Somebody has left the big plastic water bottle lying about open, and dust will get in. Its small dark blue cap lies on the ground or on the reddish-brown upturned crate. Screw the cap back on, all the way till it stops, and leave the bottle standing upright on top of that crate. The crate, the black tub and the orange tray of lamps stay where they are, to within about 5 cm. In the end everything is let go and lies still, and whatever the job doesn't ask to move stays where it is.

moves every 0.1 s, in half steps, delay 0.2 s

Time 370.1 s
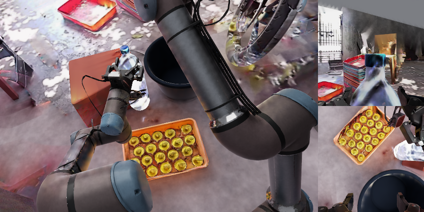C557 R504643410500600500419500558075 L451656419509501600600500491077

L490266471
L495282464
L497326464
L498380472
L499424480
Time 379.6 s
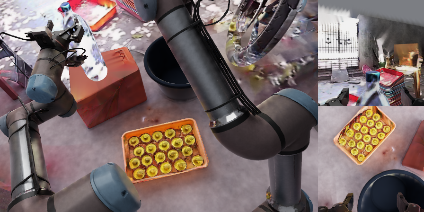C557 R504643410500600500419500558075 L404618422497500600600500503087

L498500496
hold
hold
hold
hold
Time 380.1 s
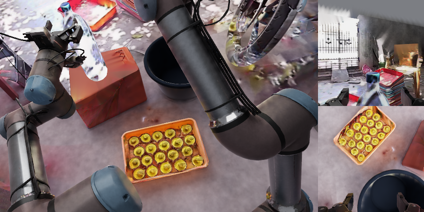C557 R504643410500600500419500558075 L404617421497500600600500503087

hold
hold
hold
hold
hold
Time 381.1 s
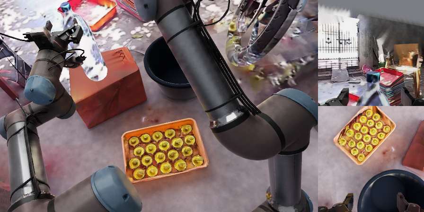C557 R504643410500600500419500558075 L404618421497500600600500503087

done
